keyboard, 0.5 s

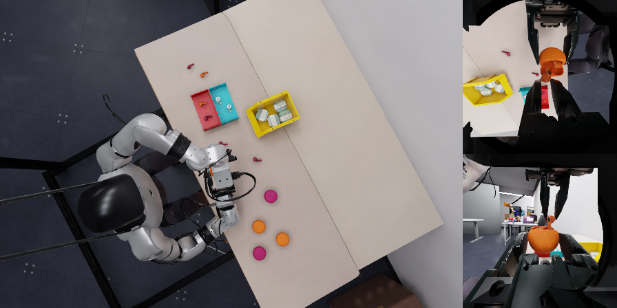R -45 924 19, -25 -26 93, 97 -5 25, 49. L -39 886 53, 0 100 -4, -97 -1 -25, 15. Camera 1077, 0 100 8, 100 0 0

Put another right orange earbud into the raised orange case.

R> x43 L> a4 f1 s4 x6
